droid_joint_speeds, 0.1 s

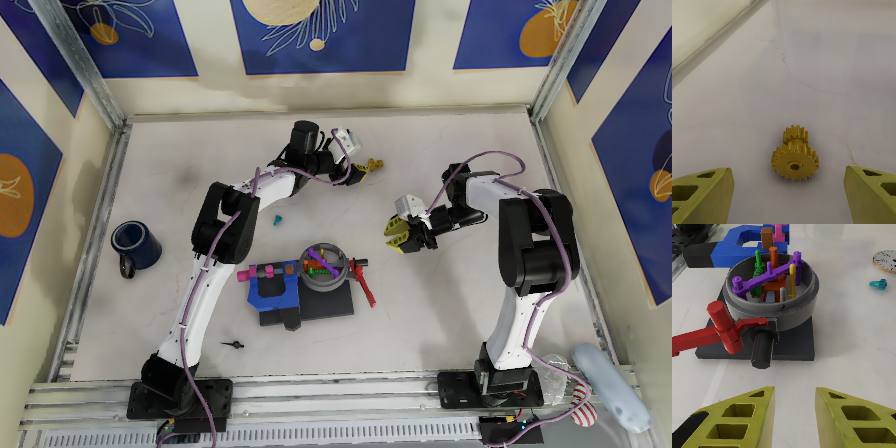R joints 5 109 66 -52 -65 -95, 297 -125 109, -12 90 -41, 99 13 -1, 19. L joints -25 153 116 9 40 24, 559 -80 51, 34 -87 -37, -94 -33 -8, 56. Camera -175 -7 977, 51 0 -86, -3 -100 -1

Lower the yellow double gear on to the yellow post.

[0.00, 0.00, 0.00, 0.00, 0.00, 0.00, 0.80, -0.03, 0.19, 0.27, -0.01, 0.00, -0.04, 0.39]
